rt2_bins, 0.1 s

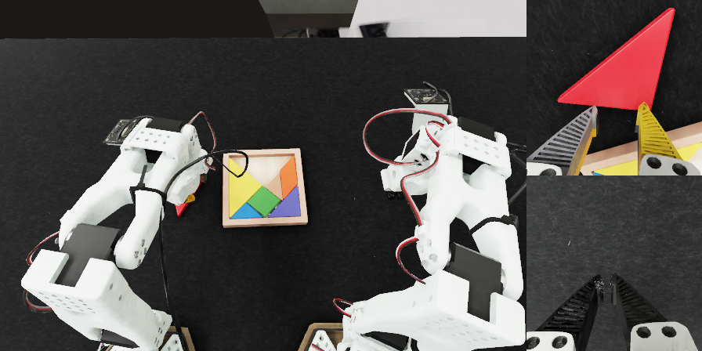R 193 -212 56, 5 -1 -100, 4 -100 1, 0. L 217 76 24, -1 1 -100, 91 -41 -1, 23. Camera 31 -8 455, 43 -3 -90, -1 -100 2

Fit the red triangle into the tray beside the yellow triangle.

0 128 128 128 128 128 128 255 130 129 129 128 127 160 136
